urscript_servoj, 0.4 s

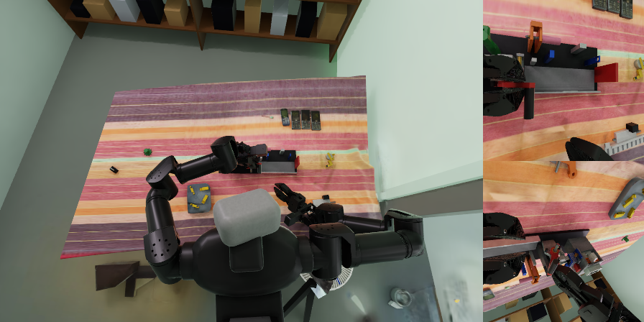R joints -26 -84 93 -130 11 10 -29, 283 -170 116, 69 57 -44, 63 -17 76, 20. L joints -62 22 -78 -100 22 63 -44, 406 -80 121, -4 -44 -90, -100 8 0, 8. Camera 66 0 1286, 30 0 -96, -5 -100 -2
servoj([-0.4540, -1.4581, 1.6188, -2.2763, 0.1950, 0.1793, -0.5061]) # right
rq_move(201) # right
servoj([-1.0896, 0.3761, -1.3535, -1.7522, 0.3816, 1.0916, -0.7702]) # left
rq_move(232) # left

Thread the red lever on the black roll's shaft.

rq_move(199) # right
servoj([-1.0930, 0.3761, -1.3534, -1.7481, 0.3801, 1.0886, -0.7747]) # left
rq_move(203) # left
